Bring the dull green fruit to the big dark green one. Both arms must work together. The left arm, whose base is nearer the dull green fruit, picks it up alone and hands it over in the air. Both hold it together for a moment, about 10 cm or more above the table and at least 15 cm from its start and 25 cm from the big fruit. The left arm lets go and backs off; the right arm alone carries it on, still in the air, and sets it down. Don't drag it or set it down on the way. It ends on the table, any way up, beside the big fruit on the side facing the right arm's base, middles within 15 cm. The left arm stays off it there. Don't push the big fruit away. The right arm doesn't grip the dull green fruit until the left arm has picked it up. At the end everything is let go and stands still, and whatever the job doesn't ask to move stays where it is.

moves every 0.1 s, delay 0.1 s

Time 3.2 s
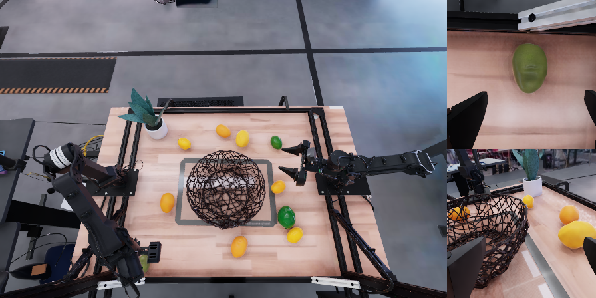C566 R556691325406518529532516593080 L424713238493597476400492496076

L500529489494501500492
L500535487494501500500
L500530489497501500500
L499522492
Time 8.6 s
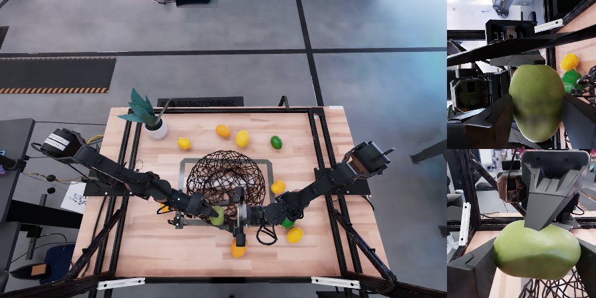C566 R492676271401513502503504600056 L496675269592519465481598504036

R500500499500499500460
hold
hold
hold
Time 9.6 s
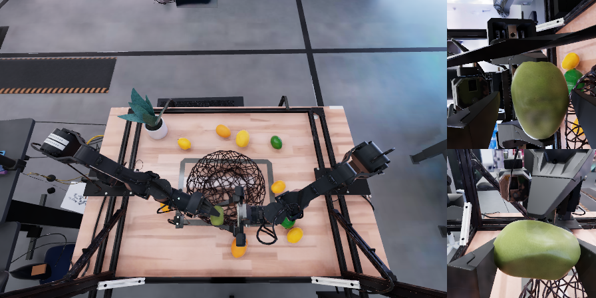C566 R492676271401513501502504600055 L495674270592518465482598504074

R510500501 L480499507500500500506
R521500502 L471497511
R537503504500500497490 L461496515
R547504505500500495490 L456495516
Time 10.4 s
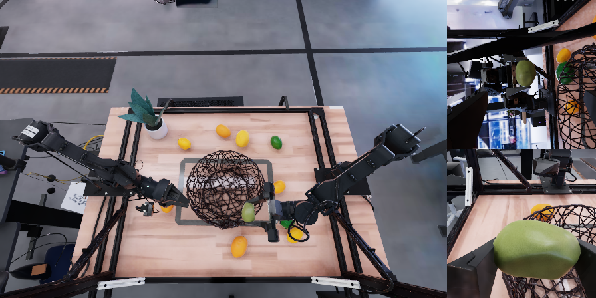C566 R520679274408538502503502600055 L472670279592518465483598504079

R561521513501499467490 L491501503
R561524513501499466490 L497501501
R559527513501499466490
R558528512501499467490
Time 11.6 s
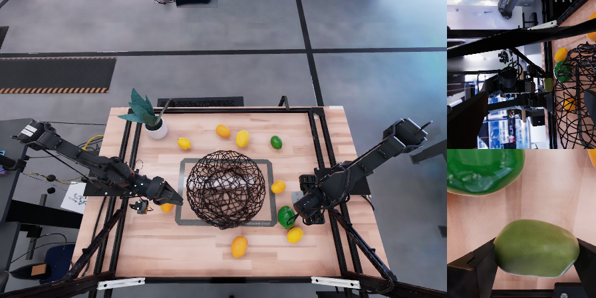C566 R582717288501600502501498600055 L468670280592518465483598504079

R504524501
R502516501
R500507500
R501503501
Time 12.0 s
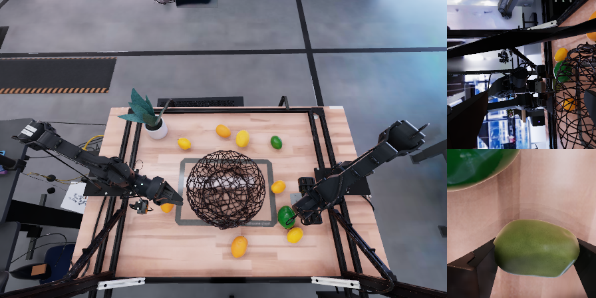C566 R584726288501600502501498600055 L468670280592518465482598504079

hold
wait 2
R501502501
R500504500
R500504500
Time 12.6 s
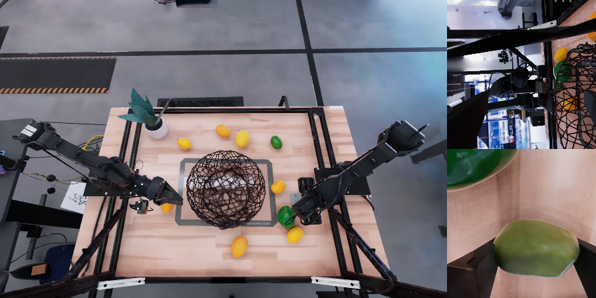C566 R584727288501600502501498600055 L468670280592518465482598504079

R500504500
R500504500
R500503500
R500500500
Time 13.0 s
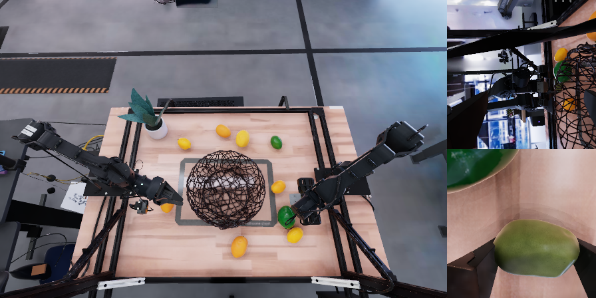C566 R584728288501600502501498600055 L468670280592518465482598504079

hold
R500500500
hold
R499499500500500500526
R499498500500500500526
R499489500500500501523
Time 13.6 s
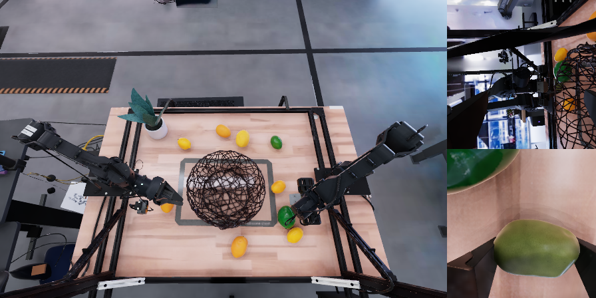C566 R583728288501600502501498600066 L468670280592518465482598504079

R501481500500500500505
R500466499
R500456500
R499457500
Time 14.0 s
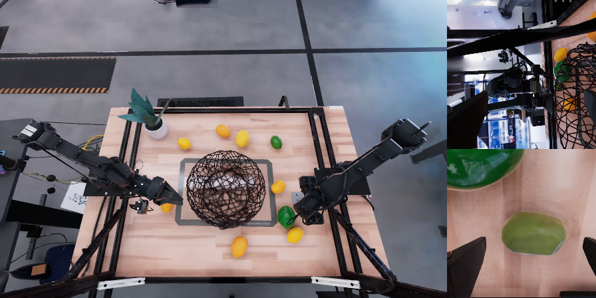C566 R583718288501600501501499600080 L468670280592518465482598504079

R500465500
R500481500
R500493500
hold
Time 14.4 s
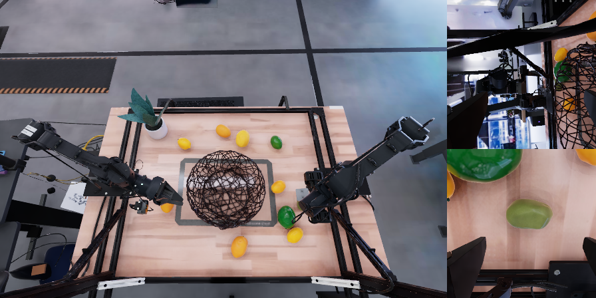C566 R583707288501600502501498600080 L468670280592518465482598504079

hold
hold
hold
hold
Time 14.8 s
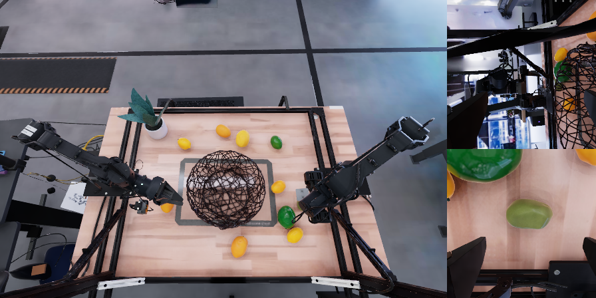C566 R583707288501600502501498600080 L468670280592518465482598504079

hold
hold
hold
hold
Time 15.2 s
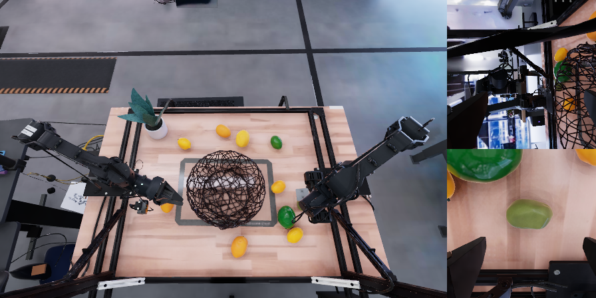C566 R583707288501600502501498600080 L468670280592518465482598504079

hold
hold
hold
hold
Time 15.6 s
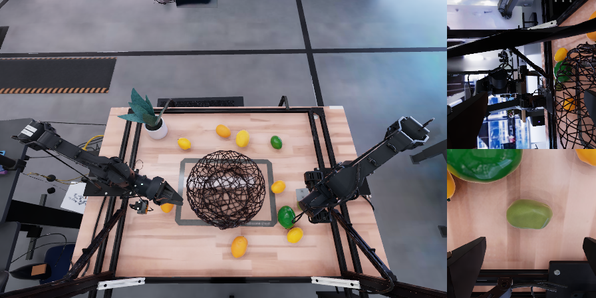C566 R583707288501600502501498600080 L468670280592518465482598504079

done
